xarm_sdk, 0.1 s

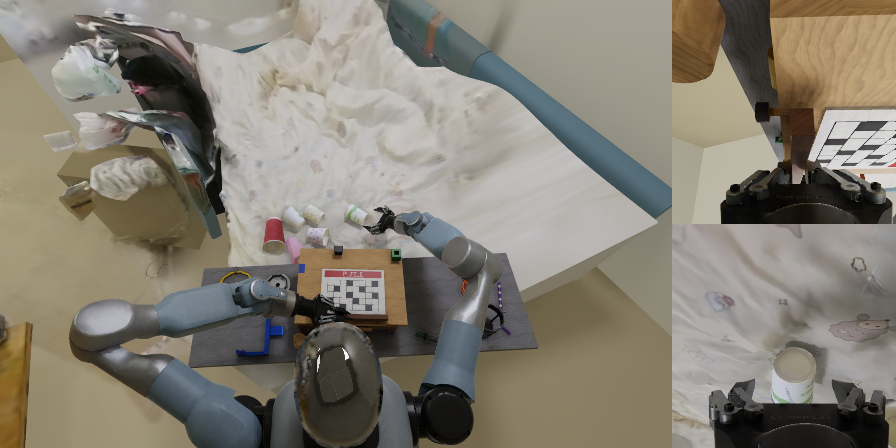R 760 -159 53, 59 52 -62, -78 57 -26, 80. L 300 -42 212, -6 -86 -50, 100 -7 0, 14. Camera -92 0 1296, 56 -2 -83, -5 -100 -2
right.set_servo_cartesian([759.6, -159.3, 52.5, -157.2, 47.6, -109.2])
right.set_gripper_position(658)
left.set_servo_cartesian([299.8, -41.7, 212.0, -179.9, 60.0, 85.9])
left.set_gripper_position(114)

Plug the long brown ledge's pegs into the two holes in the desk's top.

right.set_servo_cartesian([759.6, -159.3, 52.5, -157.2, 47.6, -109.3])
right.set_gripper_position(665)
left.set_servo_cartesian([300.7, -41.0, 205.0, -179.8, 60.1, 86.1])
left.set_gripper_position(0)
